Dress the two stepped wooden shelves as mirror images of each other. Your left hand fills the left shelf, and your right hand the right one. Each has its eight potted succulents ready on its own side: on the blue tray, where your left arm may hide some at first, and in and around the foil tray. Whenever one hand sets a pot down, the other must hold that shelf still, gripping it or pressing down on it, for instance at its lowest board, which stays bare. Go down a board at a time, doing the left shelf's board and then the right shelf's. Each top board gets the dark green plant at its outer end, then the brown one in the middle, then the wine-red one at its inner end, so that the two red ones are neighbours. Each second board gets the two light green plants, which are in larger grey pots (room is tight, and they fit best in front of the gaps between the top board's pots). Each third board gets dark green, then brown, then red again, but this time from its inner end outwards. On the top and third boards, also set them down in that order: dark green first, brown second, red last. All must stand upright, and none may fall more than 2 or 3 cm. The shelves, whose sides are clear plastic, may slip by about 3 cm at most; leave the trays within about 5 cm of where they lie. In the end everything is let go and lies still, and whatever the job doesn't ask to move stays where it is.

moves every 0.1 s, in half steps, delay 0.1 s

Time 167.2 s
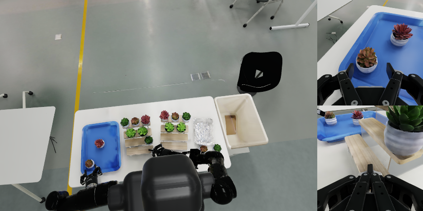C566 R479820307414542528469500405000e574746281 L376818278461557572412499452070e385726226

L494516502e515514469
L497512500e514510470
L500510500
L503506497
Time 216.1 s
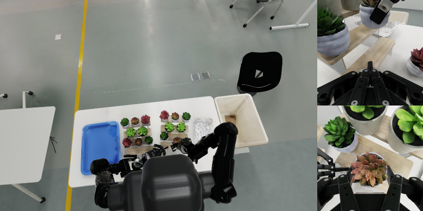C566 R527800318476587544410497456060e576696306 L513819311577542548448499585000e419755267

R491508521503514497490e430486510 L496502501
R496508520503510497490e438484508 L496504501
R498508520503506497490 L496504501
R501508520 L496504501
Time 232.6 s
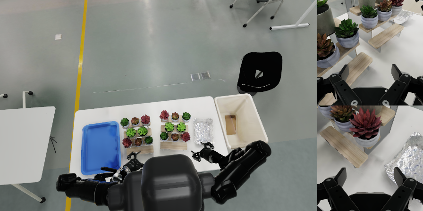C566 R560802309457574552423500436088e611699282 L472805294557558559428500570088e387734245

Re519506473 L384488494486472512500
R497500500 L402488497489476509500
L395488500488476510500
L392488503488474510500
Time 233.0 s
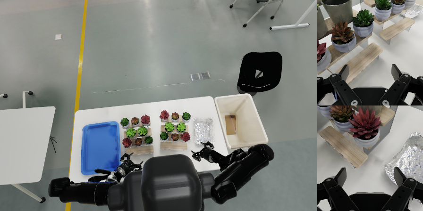C566 R560802309457574552423500436088e613699279 L460804292548563560422500563088e384726240

L385488504485472510500e479426466
Re510506484 L402488505488476508500e484436469
Re511506482 L407490506488478508500
L415490505490480506500
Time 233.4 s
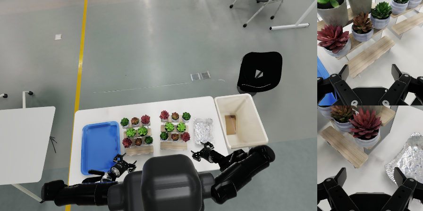C566 R560802309457574551423499436088e614700278 L450804293541568561417500556088e382720238

L421492507491482505500
L431492506491484505500
L441492508493486504500
L450492506494488502500
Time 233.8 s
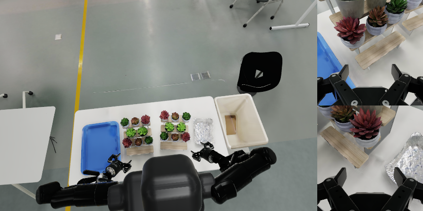C566 R560802309456574551423499436088e615700276 L441804293535572560414500550088e380714236

Re507504489 L458492507497490503500
Re507504489 L466492506498492501500
L471492506498494501500
L475494505
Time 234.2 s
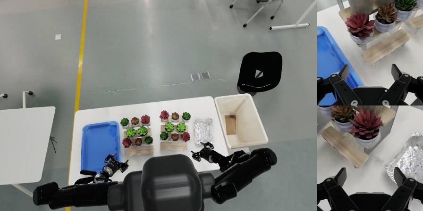C566 R560802309456574551423499436088e616700275 L436803293531574560412500547088e380711235

L477494504
L478494505500496500500
L481496506
L485496507
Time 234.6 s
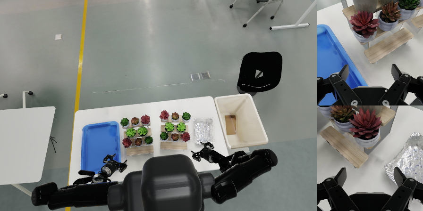C566 R560803309457574551423499436088e616701274 L434803292531575559411500546088e380710235

L491496508
L494496508
L494496508
L495496507
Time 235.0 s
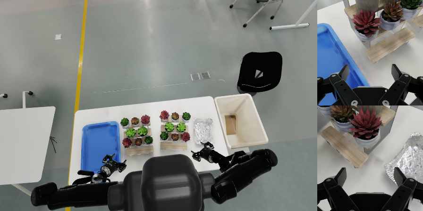C566 R560803309457574551423499436088e616701274 L433803292530575559411500546088e380709235

L495496507
L498496507
L498496504
hold
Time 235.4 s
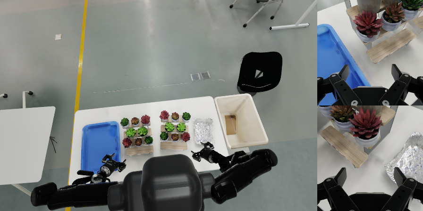C566 R560803309457574551423499436088e616700274 L432803293530574560411500545088e380709235

hold
hold
hold
hold
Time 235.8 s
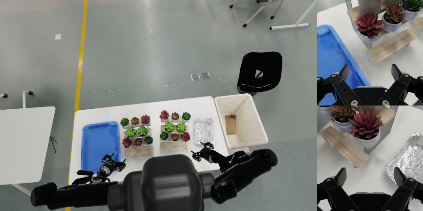C566 R560803309456574551423499436088e616700274 L432803294530574560411499545088e380708235

hold
hold
hold
hold
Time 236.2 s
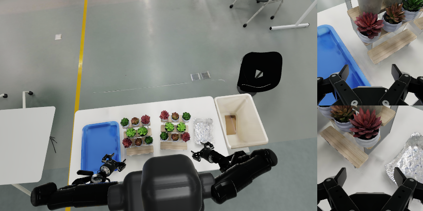C566 R560803309457574551423499436088e616700274 L432802294530574560411500545088e380708235

hold
hold
hold
hold
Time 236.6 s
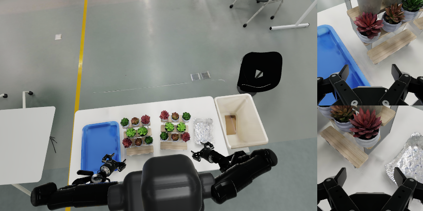C566 R560803309457574551423499436088e616700274 L432802294530574560411500545088e380708235

done
